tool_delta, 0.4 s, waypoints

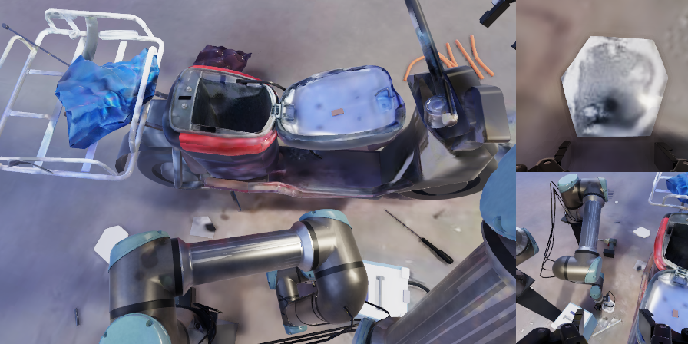R 339 361 392, -52 81 -27, -34 10 94, 62. L 82 1394 163, 0 100 0, 98 0 21, 87. Camera 1397, -8 90 43, 100 9 0

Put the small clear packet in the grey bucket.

R500500500500500500501 L531501502500500500501
